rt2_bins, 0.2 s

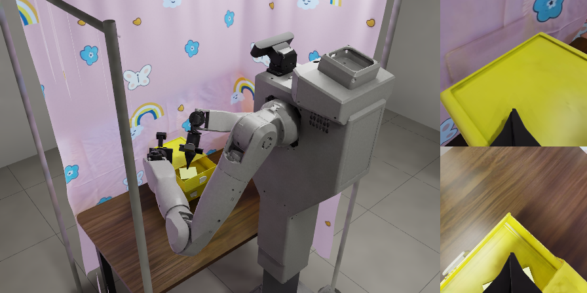R 432 181 250, -27 47 -84, 73 67 14, 0. L 603 188 233, 64 -63 -43, -70 -71 0, 0. Camera -818 1019 1379, 64 -52 -56, -63 -78 0

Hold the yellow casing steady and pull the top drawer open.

0 128 125 128 115 129 132 255 128 128 128 128 128 128 255
